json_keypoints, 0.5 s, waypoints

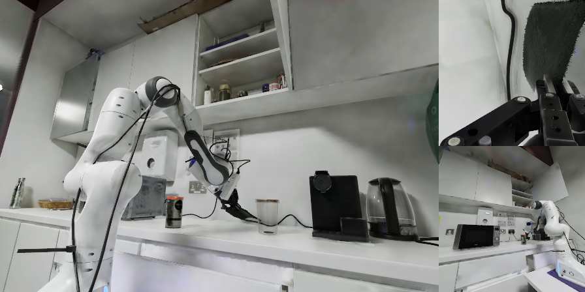R 647 -135 492, 74 -34 -59, -53 25 -81, 6. Camera -373 -580 529, 85 47 25, 48 -88 3
{"arm": {"points": [559.2, -93.9, 562.5, 654.4, -137.9, 502.7, 640.6, -131.3, 481.5]}}

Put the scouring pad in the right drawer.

{"arm": {"points": [516.4, -95.4, 639.3, 606.2, -136.5, 570.5, 594.6, -131.2, 555.1]}}
